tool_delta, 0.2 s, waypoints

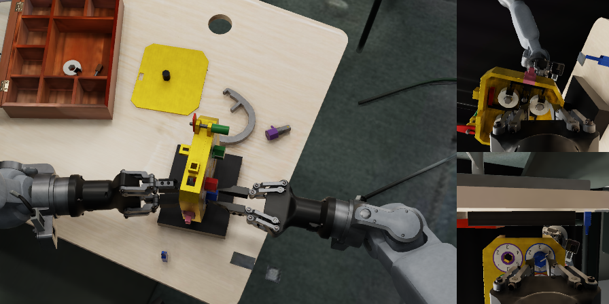R -18 935 312, -98 -1 19, -19 1 -98, 19. L -66 934 319, 100 6 5, -5 97 -25, 33. Camera 1015, 0 92 39, 100 0 0

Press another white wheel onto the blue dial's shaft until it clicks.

R500500500500500500481 L502499505500500500467
